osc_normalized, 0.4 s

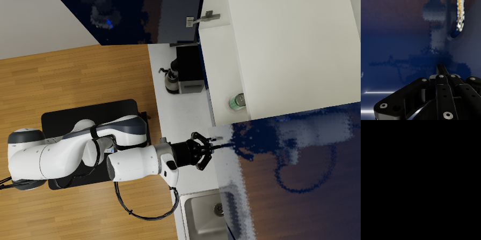R 607 -93 775, 93 0 -36, 1 100 0, 0. Camera 492 -24 1394, 1 7 -100, 99 -16 0

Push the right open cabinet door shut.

[-0.003, 0.002, 0.001, 0.000, 0.000, 0.000, 1.00]
